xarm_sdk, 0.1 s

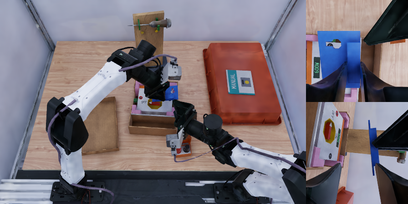R 269 -61 167, 58 79 -20, 18 11 98, 56. L 310 -16 199, -4 -72 -69, -100 1 5, 20. Camera -164 10 947, 51 2 -86, 1 -100 -1
right.set_servo_cartesian([269.3, -61.5, 166.6, 101.6, -4.5, 142.6])
right.set_gripper_position(550)
left.set_servo_cartesian([309.8, -16.0, 199.1, 175.7, -46.0, -87.3])
left.set_gripper_position(193)

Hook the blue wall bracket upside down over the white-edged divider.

right.set_gripper_position(558)
left.set_servo_cartesian([304.5, -6.4, 169.1, 166.1, -41.0, -78.9])
left.set_gripper_position(0)
